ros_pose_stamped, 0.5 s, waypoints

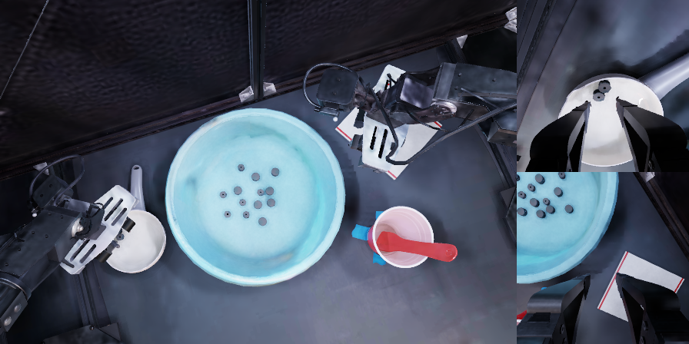R 260 -114 146, 14 19 -97, 81 -59 0, 29. L 238 334 33, -2 3 -100, 58 -82 -4, 25. Camera 132 98 751, 19 -6 -98, -31 -95 0
right_pose: {position: {x: 0.2598, y: -0.1143, z: 0.1458}, orientation: {x: -0.884, y: -0.451, z: -0.105, w: 0.055}}
right_gripper: {position: 0.0291}
left_pose: {position: {x: 0.2377, y: 0.3337, z: 0.0333}, orientation: {x: -0.953, y: -0.303, z: 0.004, w: 0.018}}
left_gripper: {position: 0.0255}

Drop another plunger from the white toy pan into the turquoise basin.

right_pose: {position: {x: 0.2604, y: -0.1141, z: 0.1461}, orientation: {x: -0.885, y: -0.451, z: -0.105, w: 0.054}}
right_gripper: {position: 0.0297}
left_pose: {position: {x: 0.2319, y: 0.3336, z: 0.0325}, orientation: {x: -0.941, y: -0.326, z: -0.024, w: 0.085}}
left_gripper: {position: 0.0264}
